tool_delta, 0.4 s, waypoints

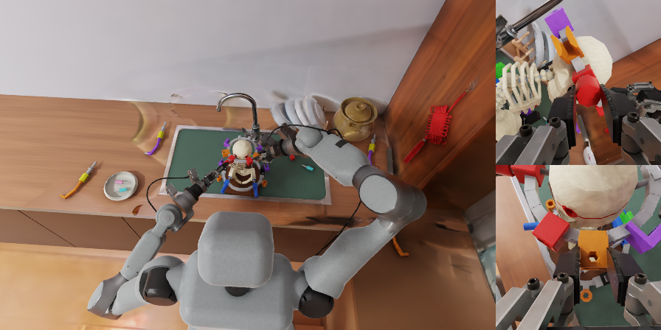R 41 977 681, -53 79 31, 49 -1 87, 24. L -86 979 642, 68 0 73, 30 -91 -28, 21. Camera 1227, 0 84 55, 100 0 0

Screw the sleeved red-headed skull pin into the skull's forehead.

R500500500500500500489 L500499501500500591479
